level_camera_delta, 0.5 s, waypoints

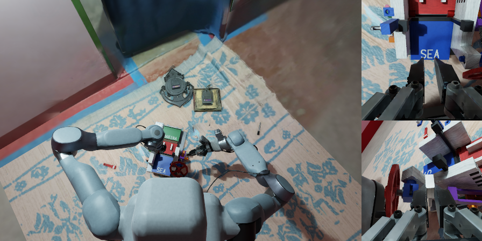R 40 1356 290, -87 45 -18, 14 59 80, 10. L -127 1303 293, -1 100 -3, 97 0 -23, 13. Camera 1555, 0 94 35, 100 0 0

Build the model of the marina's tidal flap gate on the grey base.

R471495480492509509490 L500500500500500500501
